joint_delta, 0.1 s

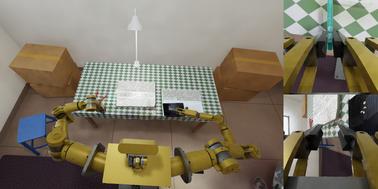R joints -117 32 121 -115 109 58 25, 430 -265 130, 36 81 -47, 1 -51 -86, 31. L joints 27 51 -24 -111 -63 103 -85, 420 365 42, 14 2 -99, 11 -99 0, 9. Camera -122 -13 1330, 50 1 -86, 5 -100 1

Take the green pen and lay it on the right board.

R500500500500500500500501 L505493470483502527522491
